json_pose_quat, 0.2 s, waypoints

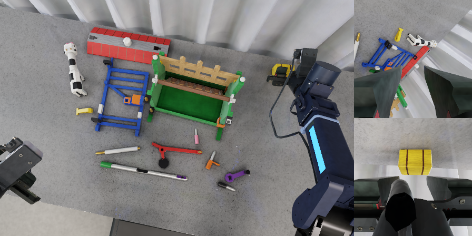R 679 -321 60, 73 3 -68, -6 100 -2, 52. L 289 316 258, 64 13 -76, 51 66 55, 34. Camera 311 -16 768, 21 3 -98, 18 -98 1
{"right": {"position": [0.679, -0.321, 0.060], "rotation": [0.399, -0.032, 0.916, 0.001], "gripper": 0.052}, "left": {"position": [0.289, 0.316, 0.258], "rotation": [0.289, 0.363, 0.864, 0.197], "gripper": 0.034}}

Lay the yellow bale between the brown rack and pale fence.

{"right": {"position": [0.678, -0.319, 0.058], "rotation": [0.397, -0.038, 0.917, 0.008], "gripper": 0.053}}
